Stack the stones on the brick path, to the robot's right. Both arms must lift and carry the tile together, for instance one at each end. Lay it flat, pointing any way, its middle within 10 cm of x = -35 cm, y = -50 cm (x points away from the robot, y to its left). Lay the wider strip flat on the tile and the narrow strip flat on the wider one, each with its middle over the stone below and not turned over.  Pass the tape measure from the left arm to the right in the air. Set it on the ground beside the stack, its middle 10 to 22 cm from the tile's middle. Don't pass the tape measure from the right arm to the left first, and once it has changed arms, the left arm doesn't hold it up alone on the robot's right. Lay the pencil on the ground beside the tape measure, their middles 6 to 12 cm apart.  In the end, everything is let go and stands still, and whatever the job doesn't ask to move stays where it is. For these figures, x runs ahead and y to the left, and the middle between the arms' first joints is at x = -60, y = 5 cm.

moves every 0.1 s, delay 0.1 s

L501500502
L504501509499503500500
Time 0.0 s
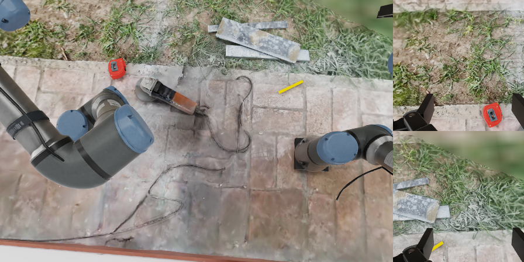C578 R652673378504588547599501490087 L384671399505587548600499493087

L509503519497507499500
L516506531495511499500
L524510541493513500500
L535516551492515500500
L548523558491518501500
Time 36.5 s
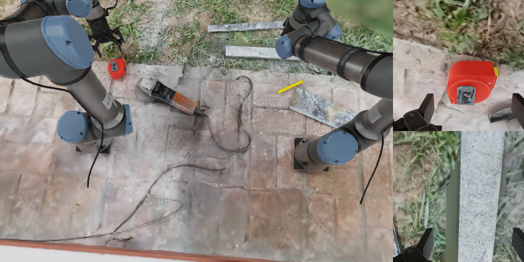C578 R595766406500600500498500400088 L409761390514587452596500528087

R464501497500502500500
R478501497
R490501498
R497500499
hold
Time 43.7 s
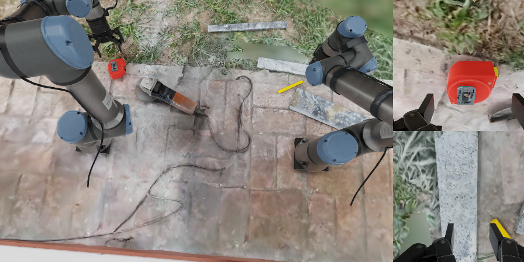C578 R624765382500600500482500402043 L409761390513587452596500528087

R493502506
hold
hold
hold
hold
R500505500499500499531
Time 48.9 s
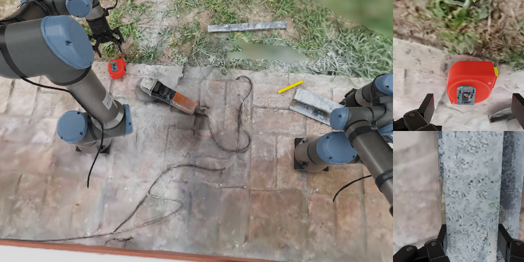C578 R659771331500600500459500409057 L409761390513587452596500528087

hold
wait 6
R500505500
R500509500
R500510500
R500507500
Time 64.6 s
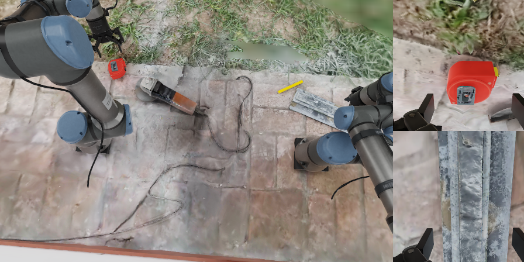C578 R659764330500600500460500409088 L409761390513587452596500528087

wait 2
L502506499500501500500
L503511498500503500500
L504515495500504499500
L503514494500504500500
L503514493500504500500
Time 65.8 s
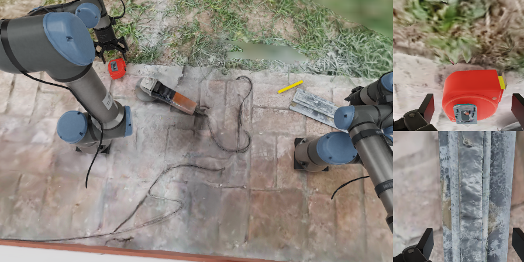C578 R659764330500600500459500409088 L411771385509587451598500518087

L501508495
L501510495
L501508495
L501508496
L501505497
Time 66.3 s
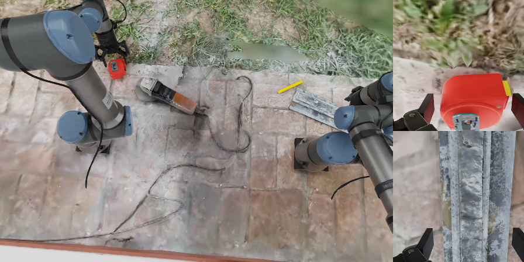C578 R659764330500600500459500409088 L411775383509587451598500518087

L500504498
L500503498
L500502499500500500460
L500501499500500500460
L500500500500500500460
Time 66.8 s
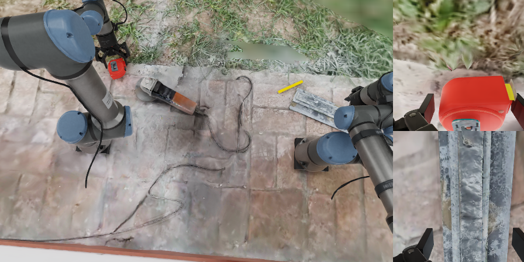C578 R659764330500600500459500409088 L411776383509587451598500518074

L500500500500500500460
L500500500500500500460
L500500500500500500460
L500499500
L500497500
L500493500
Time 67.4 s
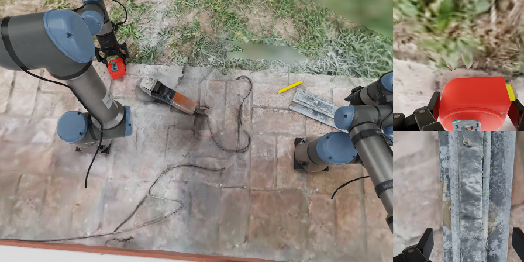C578 R659764330500600500459500409088 L411776383509587451598500518074

L500490501
L500489501
L500490501
L500490500
L500491500
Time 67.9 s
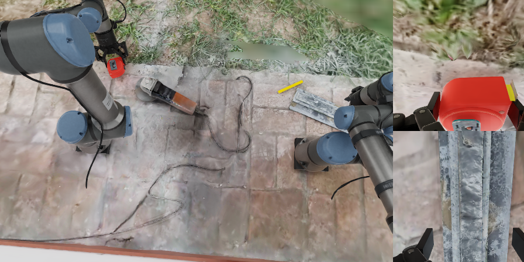C578 R659764330500600500460500409088 L411772383509587451598500518074

L500494500
L500497501
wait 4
L501500501
L503500504501498501490
L507500509501496502490
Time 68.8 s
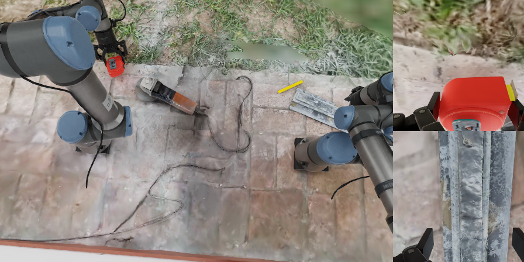C578 R659764330500600500460500409088 L412770383509587451598500518074

L511501515502493503490
L515502519503491504490
L519502522505489504490
L523501526505487504490
L528501529506485504490
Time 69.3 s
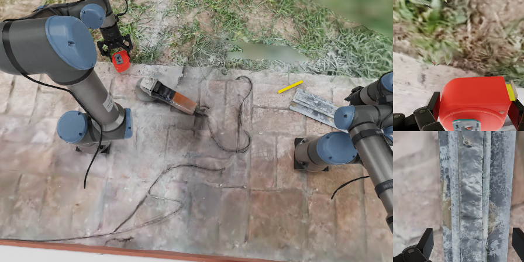C578 R659764330500600500460500409088 L419770391511590458594504533074

L532500532505483504490
L536499532506482504490
L539498534506481503490
L543497533506480503490
L547496534505480501490
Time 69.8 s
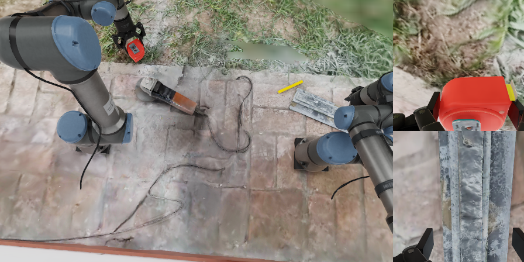C578 R659764330500600500460500409088 L436769406516594471581504559074

L551495532504479500490
L553494531504479499490
L556492528503478498490
L557490526503479497490
L558489523502480495490
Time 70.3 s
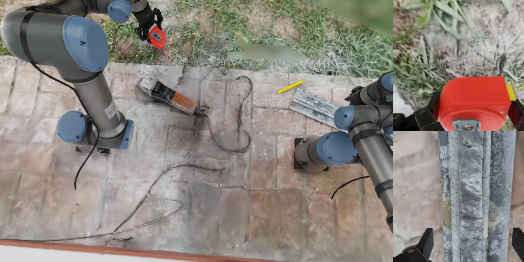C578 R659764330500600500460500409088 L464765420527595485554498584074

L558489520501481495490
L558488516499481494490
L557488513499482494490
L555487510498484493490
L552488507498485493490
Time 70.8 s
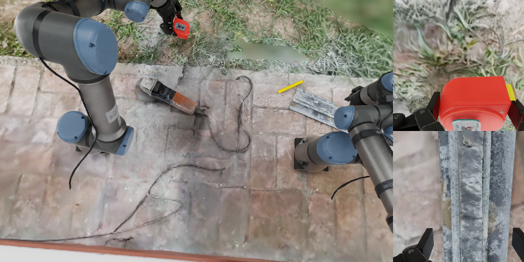C578 R659764330500600500460500409088 L488760425538592493530495595074

L549488505497486493490
L544489502497488494490
L539489501497490495490
L532491500497492495490
L526493500497493496490
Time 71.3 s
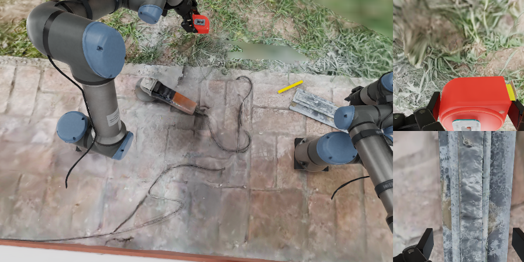C578 R659764330500600500460500409088 L507754425547588496512498599074

L519496500498495497490
L512498499499497499490
L505500500
hold
hold
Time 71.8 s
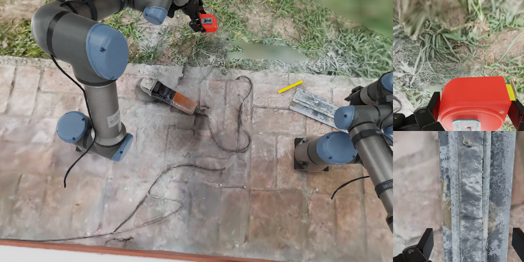C578 R659764330500600500460500409088 L513753425550587497507500600074

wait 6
R497498504
R490490517501499502500
R479479537503498504500
R466469558504496506500
R451462574505495507500
R435459587505494509500
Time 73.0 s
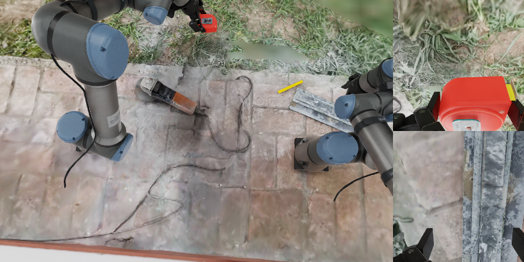C578 R649754349494600505463502407088 L513753425549587497507500600074

R419458595505493511500
R402462599505492512500
R387467598504492513500
R373475592503491513500
R416486556501494508500
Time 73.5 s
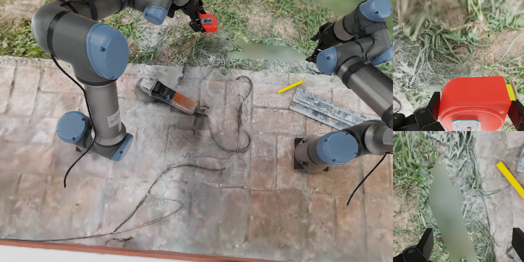C578 R601737398473596511475504403088 L513753425549587497507500600074

R411492547501494508500
R397496545501493510500
R407497540501494509500
R412503529500494507500
R407506524499494507500
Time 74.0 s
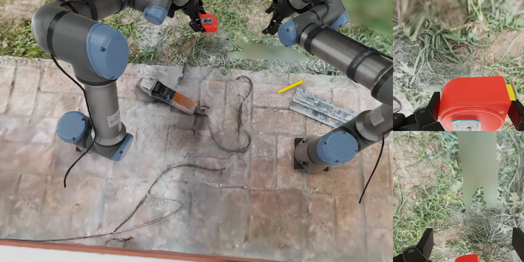C578 R562735417461591509483503401088 L513753425549587497507500600074

R379510526499491510500
R401512514498493509500
R424511506498494506500
R453508502499497503500
R479504500
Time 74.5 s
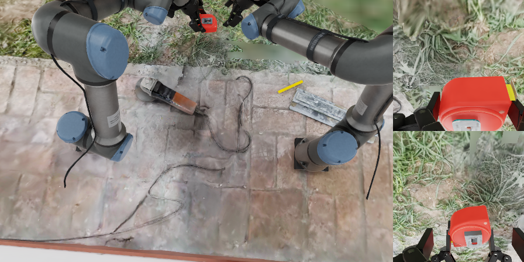C578 R527739424451587504492500400088 L513753425549587497507500600074

R495502500
hold
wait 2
R497505500
R494510500
R492513500
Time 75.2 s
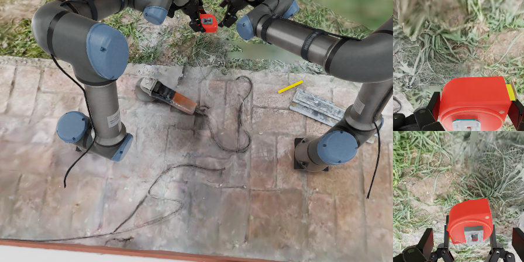C578 R524741424451587504492500400088 L513753425549587497507500600074

R492513500
R493513500
R493513500
R493513500
R492514500
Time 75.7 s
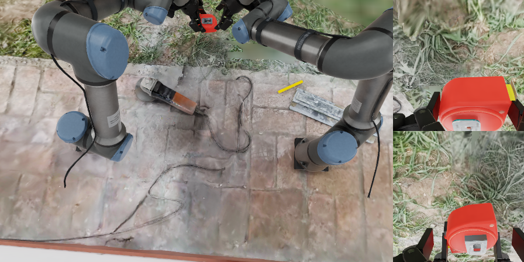C578 R521747424451587504492500400088 L513753425549587497507500600074

R492514500
R492513500
R494510500
R495508500
R496506500
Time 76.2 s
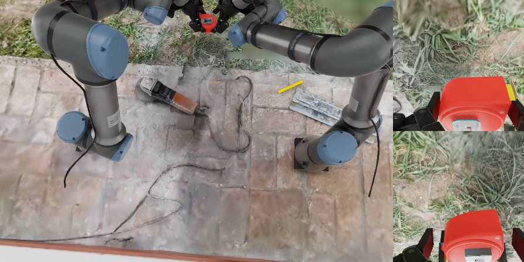C578 R518752425451587504492500400088 L513753425549587497507500600074

R497505500
R498503500500500500460
R499501500500500500460
R499500500500500500460
R500500500500500500460
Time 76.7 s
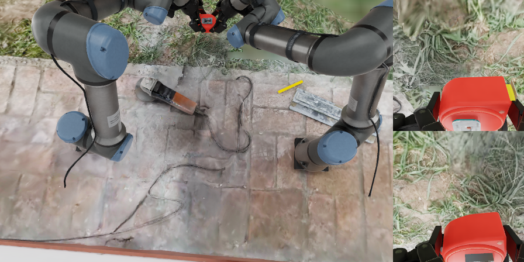C578 R518753425451587504492500400068 L513753425549587497507500600074

R500500499500500500460
R500500499500500500460
R500500499500500500460 L500500500500500499514
L501500500500500499514
L501500500500500500514
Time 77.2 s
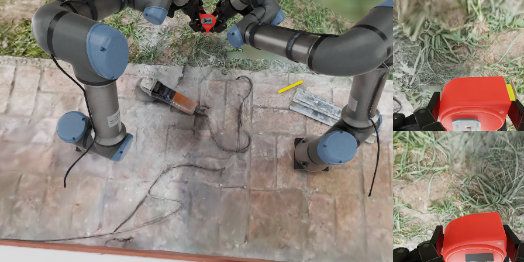C578 R518753425451587504492500400068 L513753425550586497507500600078

L500500499500500501509
R501498501 L499499499
R502497501 L498497499
R504494500 L497494500
R505491501 L495491500
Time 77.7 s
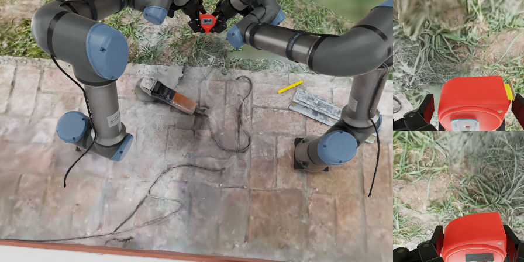C578 R518752424451587504492500400068 L512752425549587497507500600087

R507489500 L494488500
R508487501 L493486500
R508486501 L492485500
R508486501 L492485501
R508486500 L492485501
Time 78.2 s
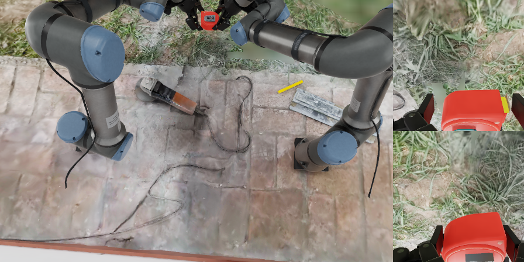C578 R521746424451587504492500400068 L509746425549587496507500600087

R508486500 L492485501
R505491501 L495490501
R503497501 L498494501
hold
hold
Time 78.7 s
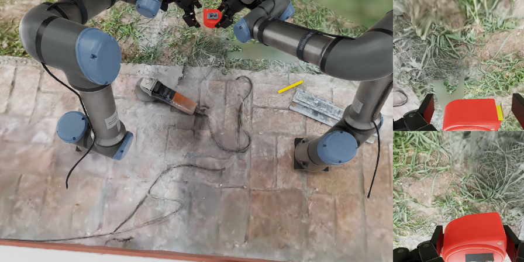C578 R523743424451587504492500400068 L507743425549587497507500600087

hold
R507500503
R526503508
R554508514500500498490
R583513518501500496490
R606516517501500495490
R626518510501500495490
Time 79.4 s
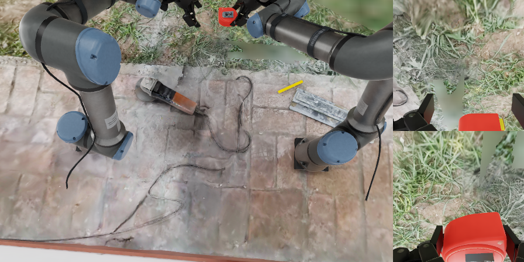C578 R550747429454589505492501400068 L507743425550587497507500600087

R640520499500499496490
R647521485499499497490
R648522469498499498490
R644522453
R634521438
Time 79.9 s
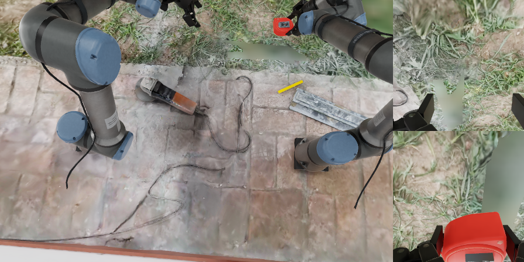C578 R621758415458591502494500400068 L507743425550587497507500600087

R620519427499500502490
R602517420499500503490
R584516418499500504490
R565514420500501504490
R549512427500501505490
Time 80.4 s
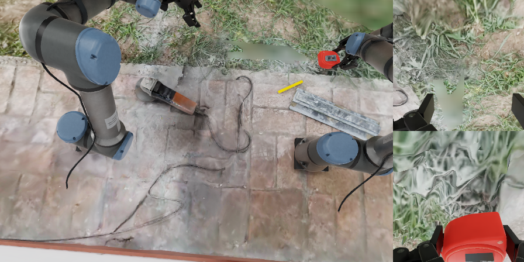C578 R661765377453588502493499400068 L507743425550587497507500600087

R535509438501501504490
R522506453501500503490
R512504471
R504502488
R501501497
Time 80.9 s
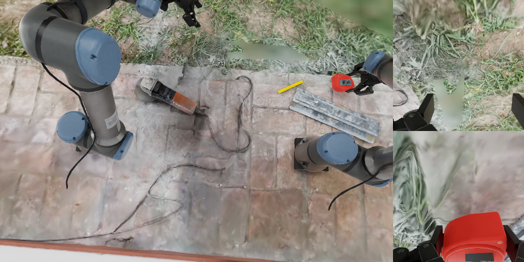C578 R668767361450587503493500400068 L507743425550587497507500600087

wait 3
R500504499
R500508499
R500512500
R500512500
R500511500
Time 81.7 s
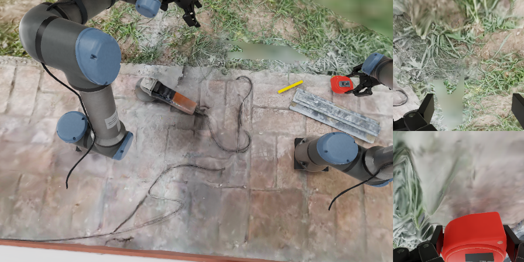C578 R668771361450587503493500400068 L507743425550587497507500600087

R500509500
R500507500
R500505500
R500504499
R500504500
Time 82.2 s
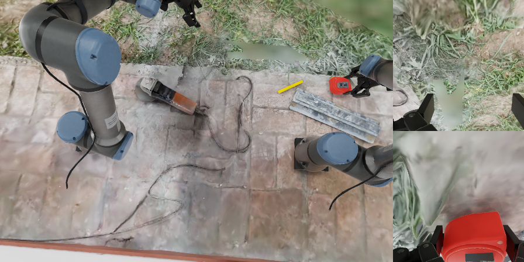C578 R668773361450587503493500400068 L507743425550587497507500600087

R500503500500500500520
R500502500500500500520
R500500500500500500520
R500500500500500501514
R500499500
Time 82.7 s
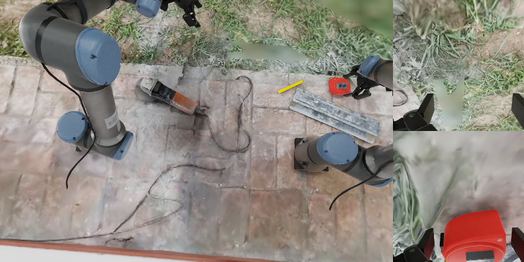C578 R668774361450587503493500400088 L507743425550587497507500600087

R500497500
R500494500
R500490500
R500487501
R500484501
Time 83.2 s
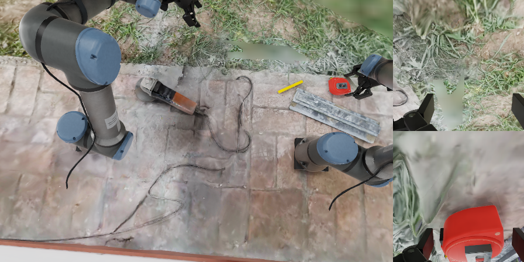C578 R668771361450586503493500400088 L507743425550587497507500600087

R501483501
R500483500
R500483500
R500483501
R500483501
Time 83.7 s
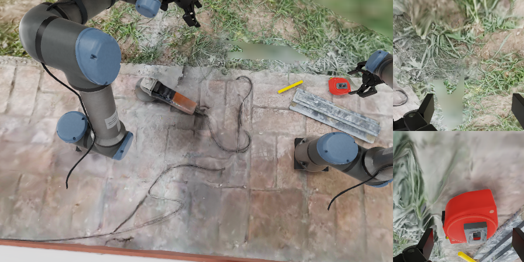C578 R668763361450586503493500400088 L507743425550587497507500600087

R500484501
R500489500
R500495501
hold
hold
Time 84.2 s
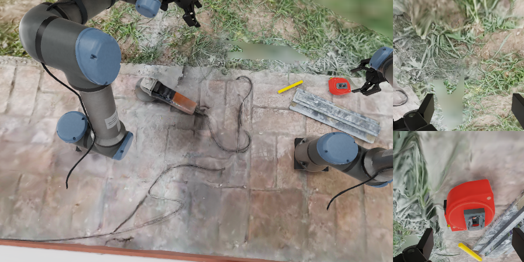C578 R668760361450586503493500400088 L507743425550587497507500600087

hold
R498500501500500499500
R490501502499498497500
R479503503497495495500
R468504504496491493500
R460505504496489491500
R454505503497488489500
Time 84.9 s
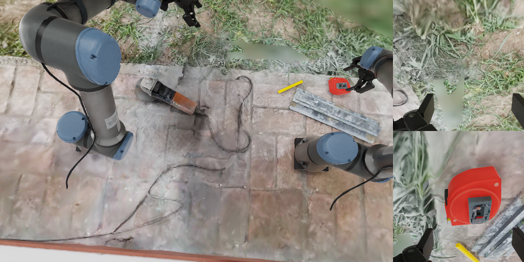C578 R658761363457590495502496400088 L507743425550587497507500600087

R449506502497487488500
R447506500499486487500
R446506498501486486500
R447505495503486486500
R447505494505487486500
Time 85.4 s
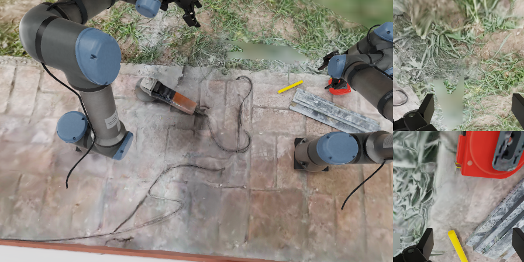C578 R632763364481597487524492403088 L507743425550587497507500600087

R450504492506487488500
R454503492507488489500
R459502492507489492500
R464502492508491493500
R471501492507493495500
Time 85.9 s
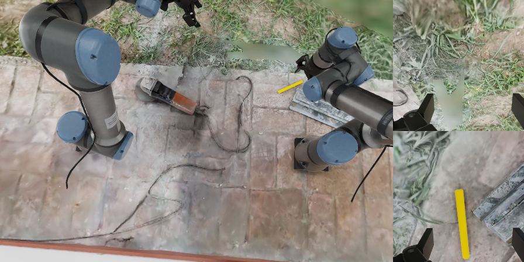C578 R614765361497600495538496408088 L507743425550587497507500600087

R478501493506494497500
R487500496503496499500
R494501498
hold
hold
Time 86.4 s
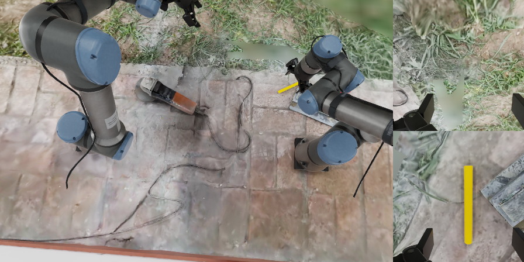C578 R607765360500600500543500410088 L507743425550587497507500600087

hold
hold
R500505500500500499460
R499509501500500499460
R499513500500500500460
R499513500500500500460
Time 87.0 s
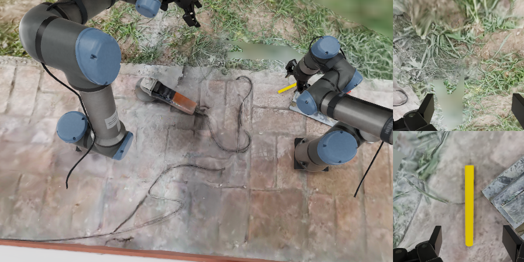C578 R607767360500600500543500410055 L507743425550587497507500600087

R500514499500500500474
R501514500500500500481
R501514500500500500492
R501513499
R501508499
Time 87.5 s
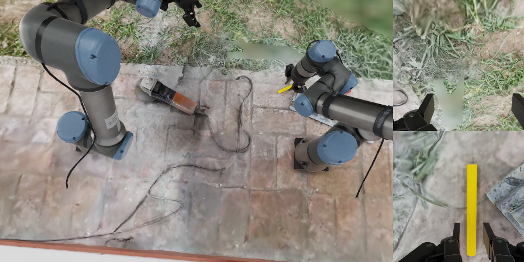C578 R607774360500600500543500410028 L507743425550587497507500600087

R500506499
R500506500
R500507500
R501506500
R501504499
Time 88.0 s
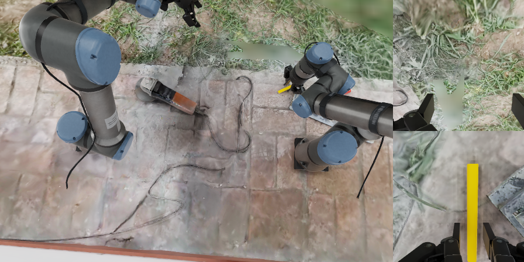C578 R607776360500600500543500410028 L507743425550587497507500600087

R501503499
R501502499500500500472
R501501500500500500472
R501501500500500500473
R500500500500500500489
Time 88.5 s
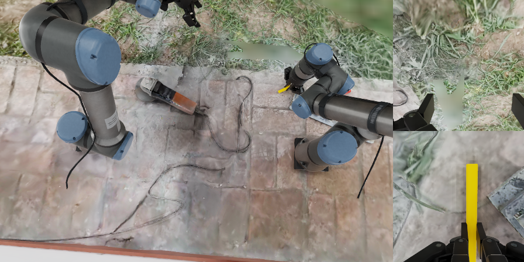C578 R607777360500600500543500410011 L507743425550587497507500600087

R500500500500500500489
R500500500500500500489
R500498500
R500497500
R500493500
R500491500
R500487500
R499487501
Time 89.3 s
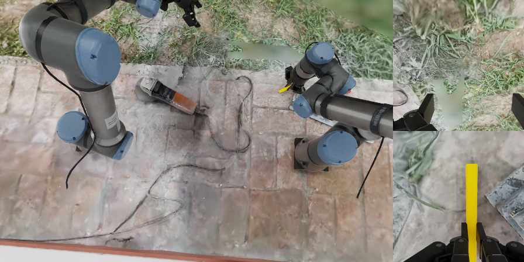C578 R607774360500600500543500410011 L507743425550587497507500600087

R499486501
R499487501
R500491500
R500496501
R500499500
